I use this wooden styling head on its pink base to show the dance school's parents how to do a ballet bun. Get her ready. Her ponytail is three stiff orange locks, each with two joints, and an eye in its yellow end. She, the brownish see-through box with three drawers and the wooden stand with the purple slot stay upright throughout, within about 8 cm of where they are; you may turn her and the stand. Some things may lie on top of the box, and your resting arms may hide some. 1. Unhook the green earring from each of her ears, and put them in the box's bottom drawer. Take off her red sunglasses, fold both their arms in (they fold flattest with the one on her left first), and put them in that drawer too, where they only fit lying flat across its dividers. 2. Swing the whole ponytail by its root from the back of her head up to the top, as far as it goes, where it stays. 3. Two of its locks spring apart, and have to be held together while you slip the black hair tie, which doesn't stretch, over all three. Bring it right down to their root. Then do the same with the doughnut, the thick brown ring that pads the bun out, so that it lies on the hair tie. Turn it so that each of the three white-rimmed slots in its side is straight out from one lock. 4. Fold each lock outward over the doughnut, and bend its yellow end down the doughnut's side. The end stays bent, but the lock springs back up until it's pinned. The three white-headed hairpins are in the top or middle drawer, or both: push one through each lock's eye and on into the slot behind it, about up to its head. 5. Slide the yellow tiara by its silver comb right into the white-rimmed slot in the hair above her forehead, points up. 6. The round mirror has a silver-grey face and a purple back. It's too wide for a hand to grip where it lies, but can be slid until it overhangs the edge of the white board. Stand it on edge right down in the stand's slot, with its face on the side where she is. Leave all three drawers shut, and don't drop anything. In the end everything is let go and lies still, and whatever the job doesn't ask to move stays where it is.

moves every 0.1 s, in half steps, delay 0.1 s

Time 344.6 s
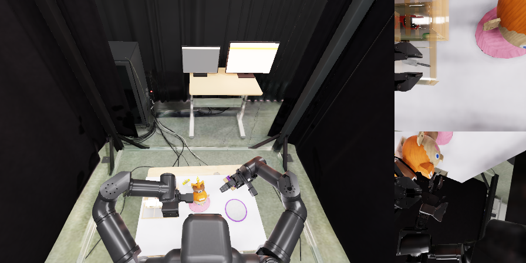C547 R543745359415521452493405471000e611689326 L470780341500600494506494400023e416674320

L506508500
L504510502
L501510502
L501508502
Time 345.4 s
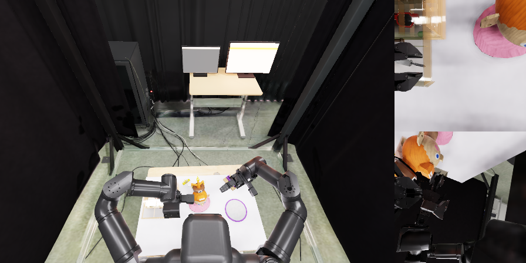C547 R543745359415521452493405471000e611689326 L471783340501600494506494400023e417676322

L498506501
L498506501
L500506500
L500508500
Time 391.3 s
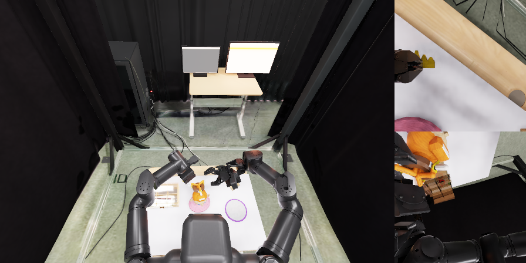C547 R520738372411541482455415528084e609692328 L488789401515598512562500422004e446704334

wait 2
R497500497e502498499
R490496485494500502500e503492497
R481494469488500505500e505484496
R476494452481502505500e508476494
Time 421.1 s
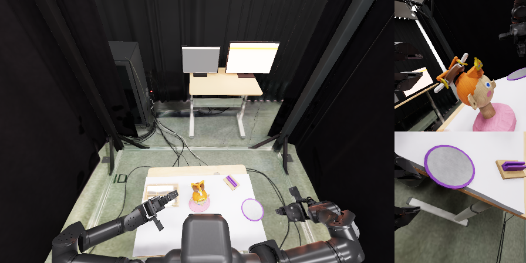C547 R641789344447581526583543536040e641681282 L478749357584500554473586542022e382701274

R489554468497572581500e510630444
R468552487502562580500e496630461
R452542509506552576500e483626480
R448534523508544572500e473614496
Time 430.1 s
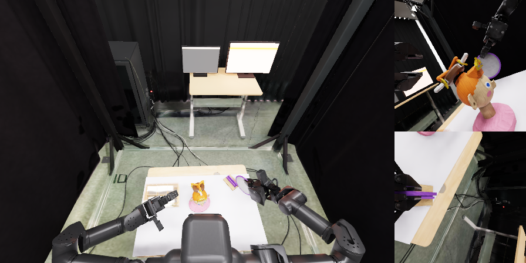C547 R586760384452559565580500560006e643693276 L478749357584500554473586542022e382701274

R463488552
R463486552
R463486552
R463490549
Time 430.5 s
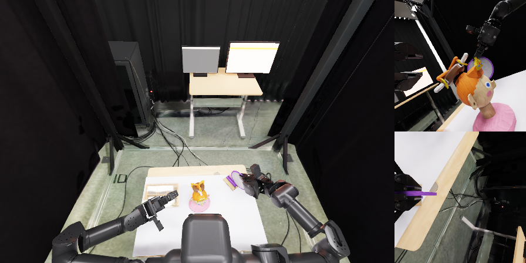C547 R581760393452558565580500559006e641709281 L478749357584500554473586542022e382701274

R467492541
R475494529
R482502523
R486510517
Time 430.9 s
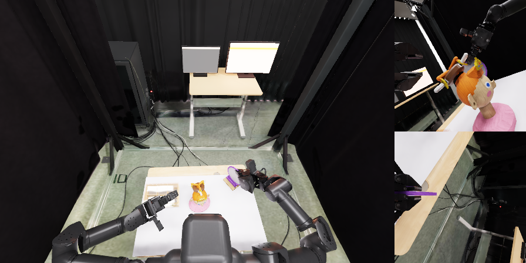C547 R575759401451557566580500559006e636718288 L478749357584500554473586542022e382701274

R489510509
R494512502
R498514501
R499512498
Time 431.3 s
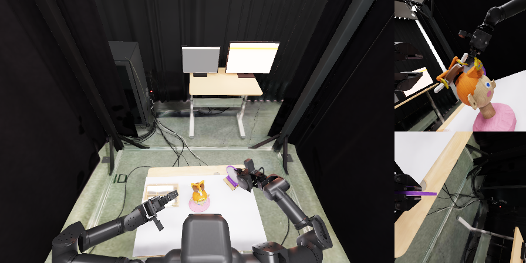C547 R573761403451557566580500559006e634720290 L478749357584500554473586542022e382701274

R497514497
R499516498
R499514498
R497512497
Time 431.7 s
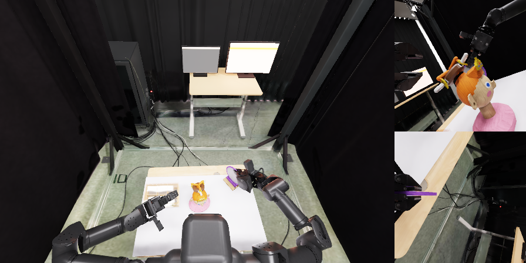C547 R573763403451557566580500559006e634721290 L478749357584500554473586542022e382701274

R496512498
R497512497
R499508498
R499504498
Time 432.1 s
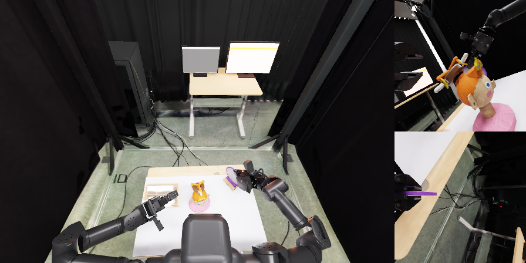C547 R573765403451557566580500559006e634722290 L478749357584500554473586542022e382701274

hold
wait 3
R497506500
R497512500
R499514498
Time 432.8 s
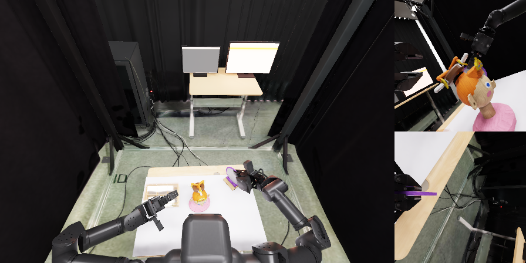C547 R573765403451557566580500559006e633722290 L478749357584500554473586542022e382701274

R500514497
R502514499
R500512500
R500506500
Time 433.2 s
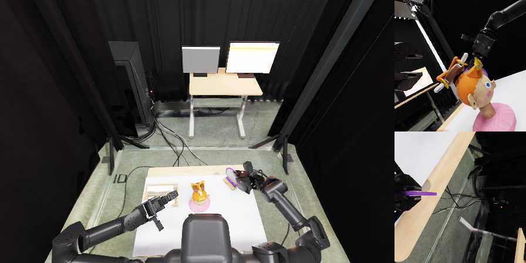C547 R573768403451557566580500559006e633723290 L478749357584500554473586542022e382701274

hold
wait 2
R500504500
R500508500
R500508500
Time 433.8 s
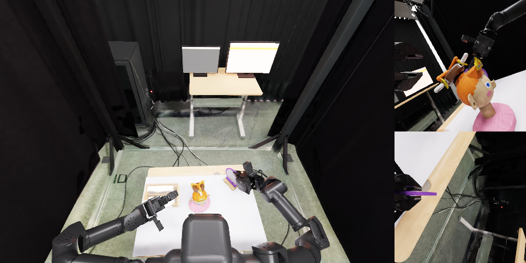C547 R573769403451557566580500559006e633723290 L478749357584500554473586542022e382701274

R500504500
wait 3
R502502499499500498530
R502502499499500498530
R500500500499500498524
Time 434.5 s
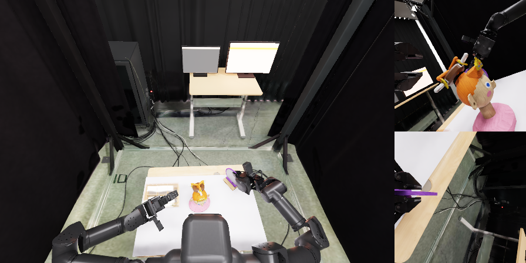C547 R573770403451558566580500560019e633723290 L478749357584500554473586542022e382701274

R501498502500500500507
hold
hold
hold
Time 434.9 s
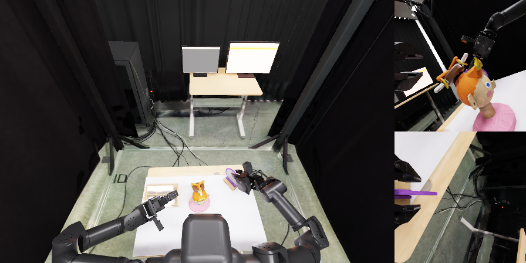C547 R573769403451558566580500560034e633722289 L478749357584500554473586542022e382701274

R513466484
R523430468
R530402470
R524402472
R514440486
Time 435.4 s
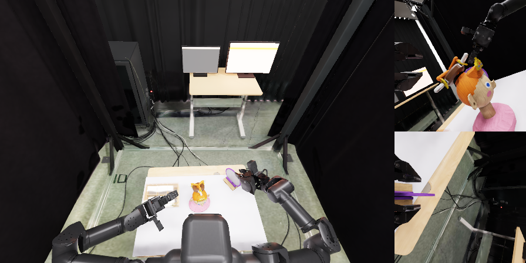C547 R576759398451558565580501559034e637715286 L478749357584500554473586542022e382701274

R506476498
hold
hold
hold
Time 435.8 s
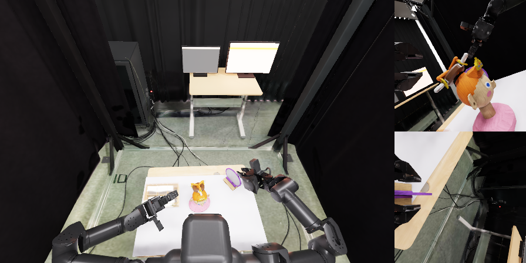C547 R578751396451558565580500559034e639710284 L478749357584500554473586542022e382701274

hold
hold
hold
hold
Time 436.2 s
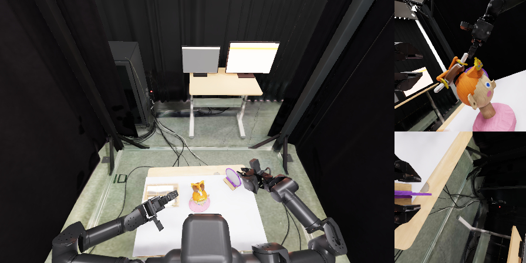C547 R578751396451558565580500560034e639710284 L478749357584500554473586542022e382701274

hold
hold
hold
hold
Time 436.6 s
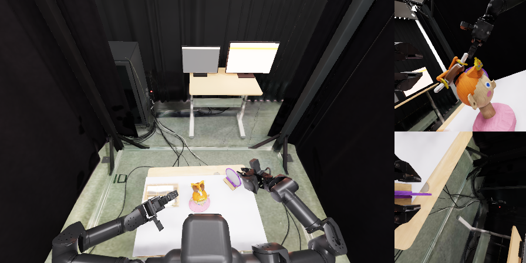C547 R578751396451558565580500560034e639710284 L478749357584500554473586542022e382701274

hold
hold
hold
hold
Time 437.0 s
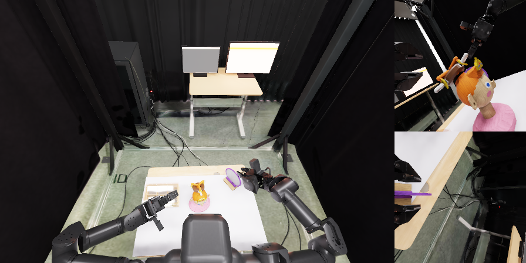C547 R578751396451558565580500560034e639710284 L478749357584500554473586542022e382701274

done
